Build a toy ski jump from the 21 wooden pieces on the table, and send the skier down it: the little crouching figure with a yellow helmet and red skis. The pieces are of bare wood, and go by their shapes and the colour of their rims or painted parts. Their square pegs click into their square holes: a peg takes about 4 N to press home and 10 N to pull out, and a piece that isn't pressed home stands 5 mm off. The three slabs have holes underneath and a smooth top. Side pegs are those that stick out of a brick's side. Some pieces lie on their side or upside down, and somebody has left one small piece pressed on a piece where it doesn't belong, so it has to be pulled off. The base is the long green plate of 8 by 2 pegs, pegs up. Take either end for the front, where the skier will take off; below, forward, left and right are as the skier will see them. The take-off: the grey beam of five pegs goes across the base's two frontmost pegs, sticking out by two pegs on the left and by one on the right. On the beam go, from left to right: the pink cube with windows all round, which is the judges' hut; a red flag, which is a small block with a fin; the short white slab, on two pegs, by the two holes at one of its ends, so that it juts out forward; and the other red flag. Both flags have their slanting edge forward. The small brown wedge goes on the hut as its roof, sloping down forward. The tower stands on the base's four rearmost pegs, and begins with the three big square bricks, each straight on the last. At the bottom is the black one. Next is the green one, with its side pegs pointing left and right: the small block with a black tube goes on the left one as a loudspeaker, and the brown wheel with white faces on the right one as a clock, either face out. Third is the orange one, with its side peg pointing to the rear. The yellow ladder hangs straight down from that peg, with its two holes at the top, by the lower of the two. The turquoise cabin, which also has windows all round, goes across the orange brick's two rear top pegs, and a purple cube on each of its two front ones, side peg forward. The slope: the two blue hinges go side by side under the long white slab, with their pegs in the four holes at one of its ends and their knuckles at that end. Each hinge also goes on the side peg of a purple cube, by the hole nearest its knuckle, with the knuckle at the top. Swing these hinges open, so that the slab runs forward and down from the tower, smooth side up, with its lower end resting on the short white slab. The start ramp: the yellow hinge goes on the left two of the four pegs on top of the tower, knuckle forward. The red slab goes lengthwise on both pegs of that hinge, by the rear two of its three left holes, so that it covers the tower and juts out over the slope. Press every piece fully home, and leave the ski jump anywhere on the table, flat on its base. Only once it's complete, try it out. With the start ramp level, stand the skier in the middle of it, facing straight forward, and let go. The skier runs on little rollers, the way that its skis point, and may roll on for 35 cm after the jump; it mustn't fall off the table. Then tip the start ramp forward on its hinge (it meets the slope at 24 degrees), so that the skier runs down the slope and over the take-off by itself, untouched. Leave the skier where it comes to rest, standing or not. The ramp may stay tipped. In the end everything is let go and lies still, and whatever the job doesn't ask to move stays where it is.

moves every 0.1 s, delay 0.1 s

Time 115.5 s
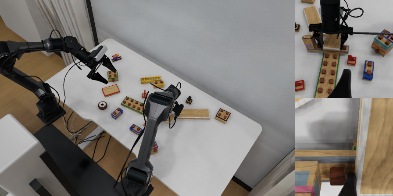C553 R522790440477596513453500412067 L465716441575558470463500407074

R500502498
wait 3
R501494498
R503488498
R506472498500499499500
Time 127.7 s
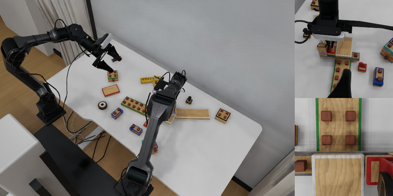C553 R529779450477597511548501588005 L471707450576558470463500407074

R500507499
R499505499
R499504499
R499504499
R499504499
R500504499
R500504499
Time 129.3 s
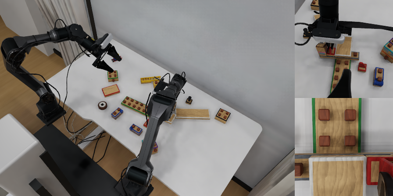C553 R529781450478597512548500588005 L471707450576558470463500407074

R497526484492500501496
R497527483492499501496
R497527483492499502496
R497527483492499502496
R497518488494500501496
R498510494497500501496
R498506496
R498503498498501501496
R499503498
R499504498
R499504498
R499504498
R499504498
R499504498
R499504498
R499504498
R499503498
R499503498
R499503498
R499510494497500501496
R498518490495499501496
R498523486494499501496
R497529482492499501496
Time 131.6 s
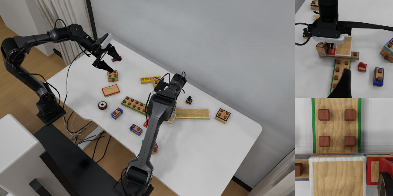C553 R529781451478597512548500588005 L471707450576558470463500407074

R496532480491499501496
R496534477490498502496
R496536477490498502496
R496537476489498501496
R496537476490498501496
R496536477490498501496
R497525484493499501496
R498514491496499501496
R499508495498500500496
R499504498500500500496
R499505498
R499506496
R499506496
R499506496
R499506496
R499506496
R499506496
R499506496
R498515491496499501496
R497524486494499501496
R496531480491499501496
R495538475489498502496
R495542472488498502496
R495545470487498502496
R494547469486498502496
R494549466485497502496
R494548467486497502496
R494546468486498502496
R496531480491499501496
R498516490496499501496
R499511495498500500496
R500504500500500500496
R499506498
R499507497
R499507497
R499507497
R499507497
R499507497
R499507497
R499507497
R498519489495499501496
R497530482492499501496
R495539475489498502496
R494549467486498502496
R493552464484497503496
R492557460483497503496
R492558458482497503496
R492559457482497503496
R492558457482497503496
R492558457482497503496
R495539472489498502496
R498520488495499500496
R499510494498500500496
R500503500500500500496
R500506498
R499508497
R499508497
R499508497
R499508497
R499508497
R499508497
R499508497
R499505497 L504504502500500500505
R499503497 L507509504501500501505
R498502497 L515521508501500503500
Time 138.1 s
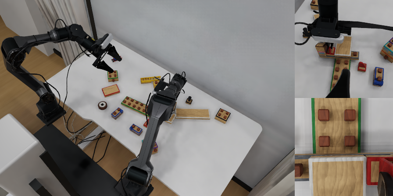C553 R529781451478597512548500588005 L471708450575559470463499407077

R498500497 L522530512502500505500
R499500498 L530545515504500507500
R499499498 L534556517505501508500
R499499498 L534566515506502509500
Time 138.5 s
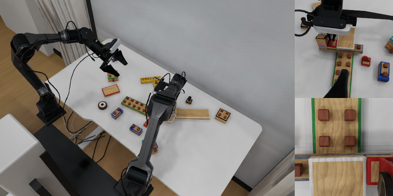C553 R529781451478597512548501588005 L478720454570564469463497407078

R499500498 L532571513507503510500
R499499498 L528574509508504510500
R499499498 L525577507509504510500
R499500498 L520578503509505510500
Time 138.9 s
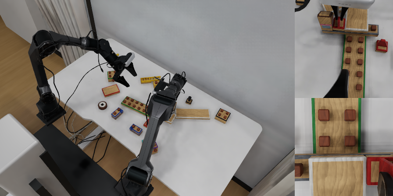C553 R529781451478597512549501587005 L488744458560574470460496408078

R499500498 L517579501509506510500
R499499498 L514573498508506509500
R499499498 L512568496508506507500
R499500498 L510555494507505505500
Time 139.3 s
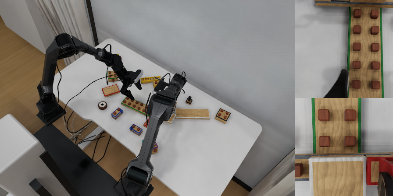C553 R529781451478597512549501587005 L492771457548583472455496411078

R499500498 L510544494506504503500
R499500498 L510529494504502501500
R500500498 L510519495
R500500498 L507508497
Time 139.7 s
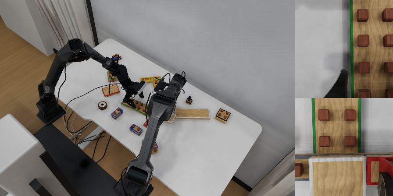C553 R529781451478597512549501587005 L494786456543587475452498412078

L505502498
L504499499
L503499499
L503499499
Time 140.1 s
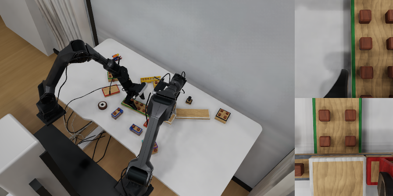C553 R529781450478597511549501587005 L495788456543587475452499412078

L502499499
L502500499
hold
hold
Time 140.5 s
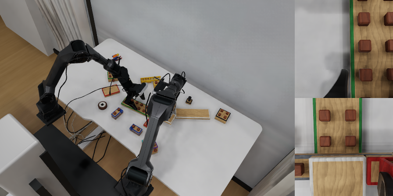C553 R529781450478597511549501587005 L496788455543587475451499413078

hold
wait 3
L503505499
L506510498
L509515496
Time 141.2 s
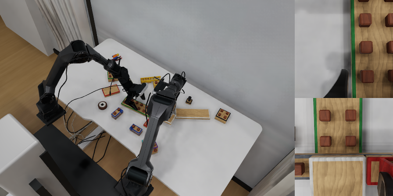C553 R529781450478597511549501587005 L496789455543587476452500413078

L510517496
L509516496
L508513497
L506509498
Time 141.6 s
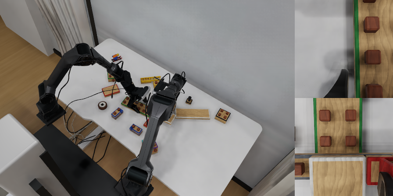C553 R529781450478597511549501587005 L499794454543587476452500412078

L504506498
L502503499
hold
hold
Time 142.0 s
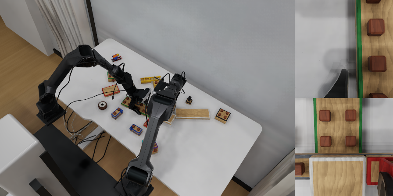C553 R529781450478597511549501587005 L500796453544587476452500412078

hold
L501500500500500500460
L500500500500500500460
L500500500500500500460
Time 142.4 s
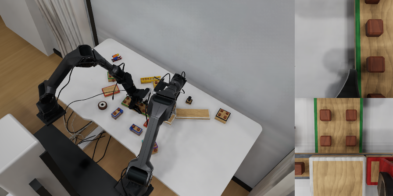C553 R529781450478597511549501587005 L500796453543587476452500412064

L500500500500500500460
L500500500500500500460
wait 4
R500504498 L497505500500500501490
R499508496499500500496 L493510499500501502490
R499513493497500500496 L491513498500501503490
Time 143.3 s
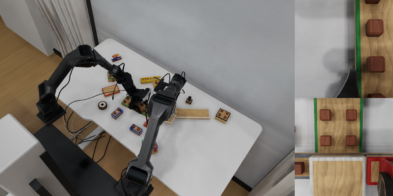C553 R529781450478597511549501587005 L501796453544587476452500413064

R499517491495500501496 L488517497500501504490
R498520488494500501496 L487517497499501505490
R498523486493499501496 L487517497500501505490
R498525484492499501496 L487517497499501505490
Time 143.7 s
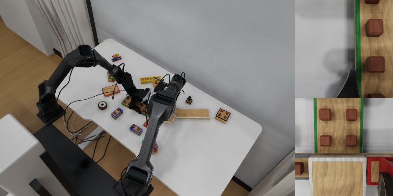C553 R529782450478597511549501587005 L501796453544587476451500413064

R497528483492499501496 L487517497500501505490
R498527483492500501496 L487517497500501505490
R498527483492500501496 L487517497500501505490
R499517490495500501496 L489514497499501504490
R500508496498500501496 L492511498500501503490
R500504498499501501496 L496506499500500502490
R500500500499501501496 L499500500500500500490
hold
R500502499 L499501499
R500502499 L499501499
R499502499 L498501499
R500502499 L498501499
R500502499 L499501499
R500502499 L498501499
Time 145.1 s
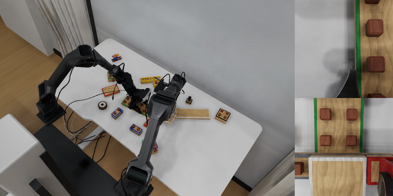C553 R529782450478597511548501588005 L501796453544587476451500413064

R499502499 L499501500
R499502499 L499501499
R500502499
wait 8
R500501499500500500514 L499501500500500500515
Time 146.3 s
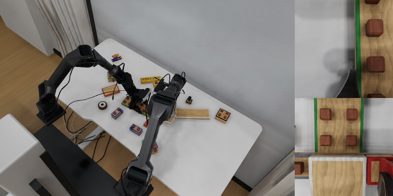C553 R529782450478597511548502588005 L501796453544587476451500413064

R500501499500500500506 L499501500500500500515
L499501500500500500512
R501494503
R501494503
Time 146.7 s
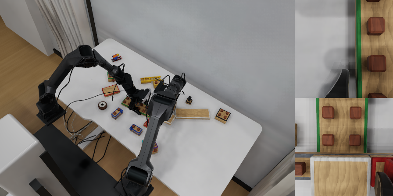C553 R529784449477597509549504587011 L500797453544587477451501413077

R501494503
R501495503
R502488502 L498493503
R504482501 L495488504
R514470503503504498500 L489474508
R524459508506508497500 L486462510499499500500
R545460512510521495500 L487446516499494500500
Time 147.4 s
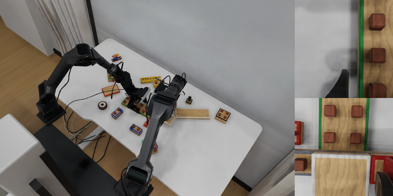C553 R530782447476597507550506586011 L498793454544587477451501413077

R561468515512532494500 L489436520499490500500
R571481512512541495500 L490431525500486500500
R575488510513544496500 L489431528501483500500
R576491506513545497500 L487433529502480500500
